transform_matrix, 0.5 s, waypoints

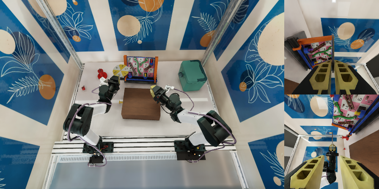R 327 -59 220, 74 67 1, 1 0 -100, 34. L 436 174 217, 95 -31 1, 0 3 100, 4. Camera -146 7 973, 50 0 -87, -2 -100 -1
right matrix: 0.672 0.012 0.741 0.327 -0.741 0.004 0.672 -0.059 0.005 -1.000 0.011 0.220; gripper: 0.034
left matrix: 0.307 -0.003 0.952 0.436 0.951 0.035 -0.307 0.174 -0.032 0.999 0.013 0.217; gripper: 0.004

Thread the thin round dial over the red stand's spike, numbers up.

right matrix: 0.665 -0.008 0.747 0.321 -0.747 -0.013 0.665 -0.065 0.004 -1.000 -0.015 0.210
left matrix: 0.109 0.010 0.994 0.475 0.994 0.008 -0.109 0.244 -0.009 1.000 -0.009 0.211; gripper: 0.000
